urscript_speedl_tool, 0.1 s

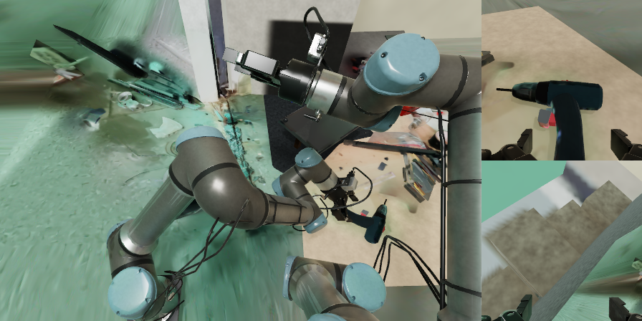R -25 301 455, -92 -10 39, 20 72 66, 87. L 409 892 387, 65 68 -33, -46 1 -89, 88. Camera 963, -1 82 57, 100 1 0

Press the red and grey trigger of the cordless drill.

speedl(in_tool([0.000, 0.000, 0.000, 0.00, 0.00, 0.00]), a=5) # right
rq_move(1) # right
speedl(in_tool([0.024, -0.001, -0.028, 0.00, 0.00, 0.00]), a=5) # left
rq_move(1) # left
